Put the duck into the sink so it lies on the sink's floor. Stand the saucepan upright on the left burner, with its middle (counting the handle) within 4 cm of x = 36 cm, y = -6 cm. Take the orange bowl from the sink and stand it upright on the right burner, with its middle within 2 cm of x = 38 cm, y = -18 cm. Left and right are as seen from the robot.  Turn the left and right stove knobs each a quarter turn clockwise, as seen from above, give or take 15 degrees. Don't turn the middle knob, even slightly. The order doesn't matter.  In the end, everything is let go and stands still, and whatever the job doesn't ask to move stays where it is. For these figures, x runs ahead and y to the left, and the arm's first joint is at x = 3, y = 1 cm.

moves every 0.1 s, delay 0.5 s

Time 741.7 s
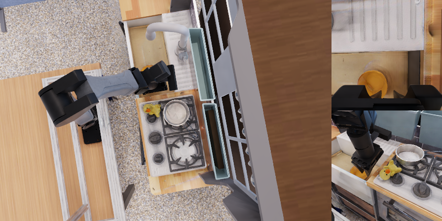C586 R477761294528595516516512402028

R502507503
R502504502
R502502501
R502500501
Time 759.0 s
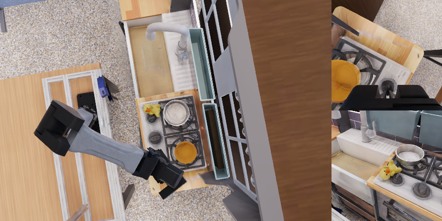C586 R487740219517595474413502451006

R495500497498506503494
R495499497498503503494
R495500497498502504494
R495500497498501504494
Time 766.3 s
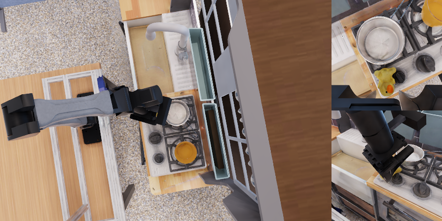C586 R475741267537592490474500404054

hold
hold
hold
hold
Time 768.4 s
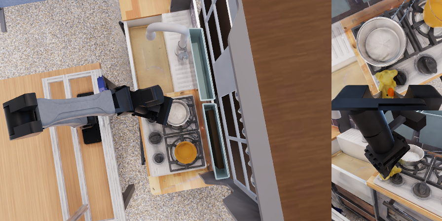C586 R475737269537592490475500403022

R502500538500472503490
R508506539501480501490
R513512540502488499490
R516517542503494498490
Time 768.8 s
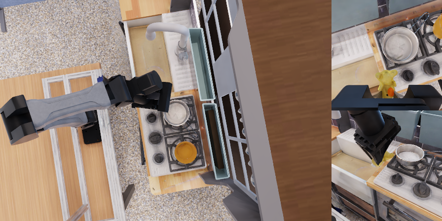C586 R475733277539592497492500400022

R516511532504498497490
R517515525504501495490
R517522520504502494490
R515533518503501495490
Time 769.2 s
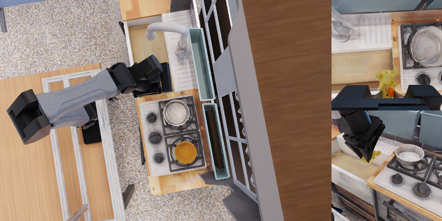C586 R474738289533594503516497401022

R508529513502501497490
R507528509502501497490
R510524509503501496490
R510526508503501496490
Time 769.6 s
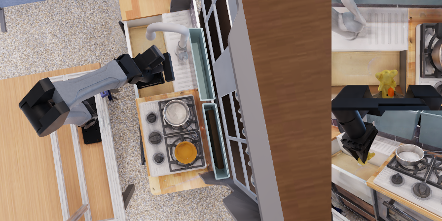C586 R477746295534594505518499402022

R507525506502501497490
R507520506502501497490
R508512506502500497490
R508509506502500497490
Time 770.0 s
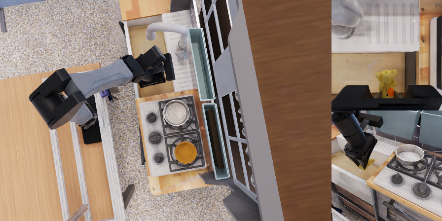C586 R477756296534594505517499402022

R506508505502500497490
R504510504
R503511502
R503510503
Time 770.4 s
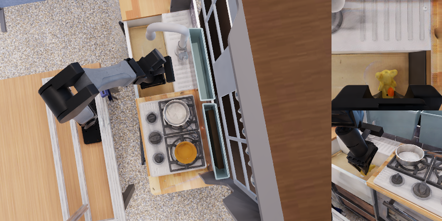C586 R477762296534594505517499401022

R503509503
R503507503
R503505502
R502503502
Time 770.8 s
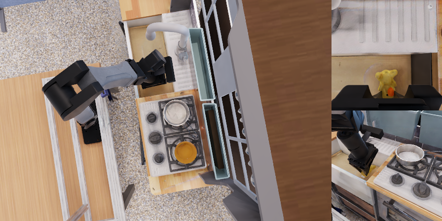C586 R478765297536593506517500401022

R502501502
R501501501
R501501501
R501502501
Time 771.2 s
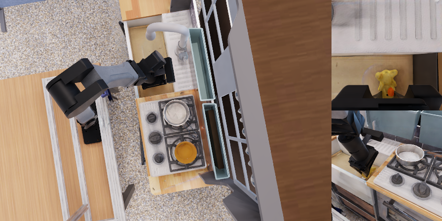C586 R478767297536593506517500401022

hold
hold
hold
R501499501
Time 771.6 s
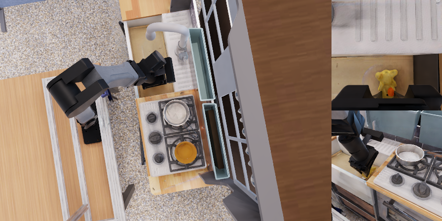C586 R478767298536593507517500401022

hold
hold
hold
R501499501500500500518
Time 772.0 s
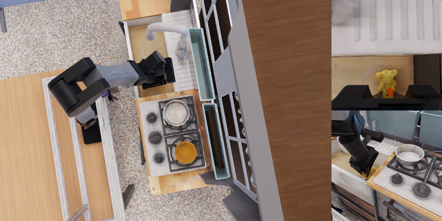C586 R478768297536593506517500401022

R501499501500500500518
R501499501500500500517
hold
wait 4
R499483499
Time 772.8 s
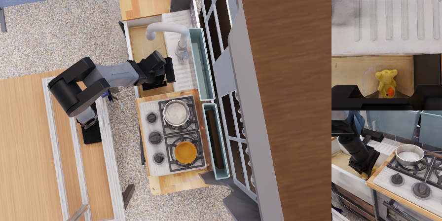C586 R478768298536593506517500401040

R498466499
R497447497
R496436496
R490435489
